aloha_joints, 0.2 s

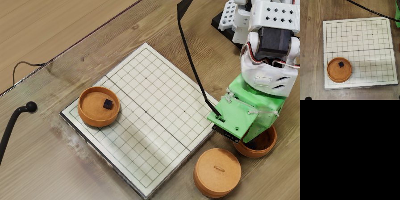R joints -40 -12 34 50 -119, 160 124 52, 23 19 -95, -15 98 15, 25. Camera 396 202 567, -30 -34 -89, -75 66 0
[-0.695, -0.207, 0.597, 0.880, -2.081, 0.22]

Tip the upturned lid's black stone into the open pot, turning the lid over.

[-0.556, -0.387, 0.810, 0.690, -1.997, 0.32]
